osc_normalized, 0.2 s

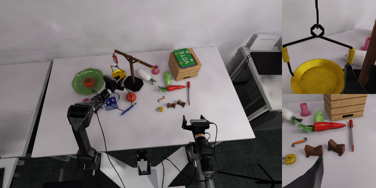R 171 -308 132, 93 -5 -36, -7 -100 -3, 99. L 493 117 134, 81 -55 -18, -56 -83 1, 26. Camera -148 1 1034, 49 -1 -87, -7 -100 -3

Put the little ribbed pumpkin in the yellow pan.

[0.000, 0.000, 0.000, 0.000, 0.000, 0.000, -1.00, -0.004, 0.000, 0.002, 0.000, 0.000, 0.000, 0.45]
